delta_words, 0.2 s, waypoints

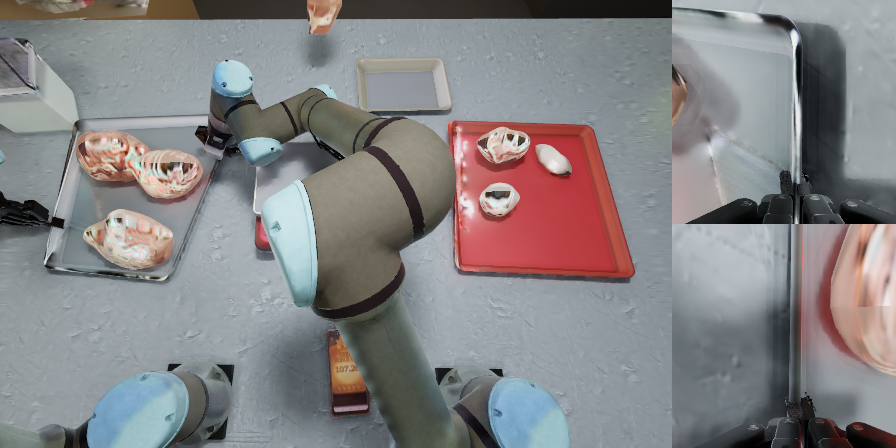R -328 744 523, -42 90 9, -88 -43 18, 4. L -706 739 315, 43 90 5, -89 43 -11, 5. Camera 767, -1 92 39, 100 1 0

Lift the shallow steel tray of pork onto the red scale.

R up 9 near 1 close 3 L right 1 up 8 tipaway 0 close 5
